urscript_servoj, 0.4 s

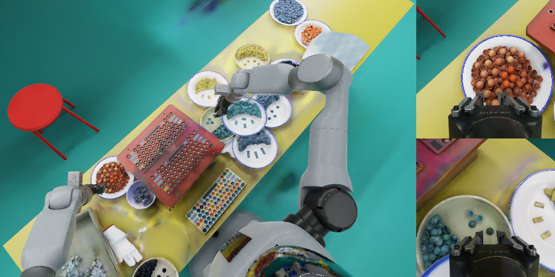R joints -145 -42 60 75 78 -15 -27, 528 -370 22, 22 25 -94, 76 -65 0, 26. L joints -26 -49 102 -71 -91 33 15, 608 235 39, 26 -23 -94, -66 -75 0, 27. Camera 154 26 1148, 25 -24 -94, -68 -73 0
servoj([-2.5389, -0.7274, 1.0446, 1.3148, 1.3621, -0.2620, -0.4736]) # right
rq_move(191) # right
servoj([-0.4466, -0.8601, 1.7797, -1.2421, -1.5867, 0.5786, 0.2618]) # left
rq_move(187) # left

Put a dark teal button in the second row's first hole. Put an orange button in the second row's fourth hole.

servoj([-2.5625, -0.7357, 1.0489, 1.2990, 1.3664, -0.2525, -0.4677]) # right
rq_move(192) # right
servoj([-0.4360, -0.8706, 1.7923, -1.2243, -1.5924, 0.5644, 0.2570]) # left
rq_move(193) # left
